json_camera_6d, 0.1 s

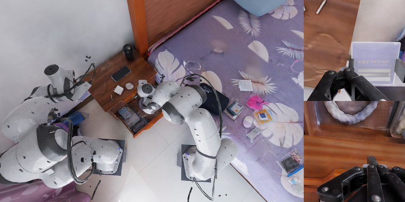R -114 -63 1317, -25 5 97, -70 69 -21, 0. L -482 -42 1055, -1 32 95, -60 76 -26, 70. Camera 1163, 1 -31 -95
{"right": {"position": [-0.114, -0.063, 1.317], "rotation": [0.673, 0.726, 0.137, -0.696, 0.686, -0.214], "gripper": 0.000}, "left": {"position": [-0.482, -0.042, 1.055], "rotation": [0.801, 0.570, -0.183, -0.599, 0.757, -0.261], "gripper": 0.070}}

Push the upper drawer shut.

{"right": {"position": [-0.121, -0.072, 1.321], "rotation": [0.682, 0.719, 0.132, -0.690, 0.693, -0.208], "gripper": 0.000}, "left": {"position": [-0.483, -0.042, 1.055], "rotation": [0.801, 0.570, -0.183, -0.599, 0.757, -0.261], "gripper": 0.030}}
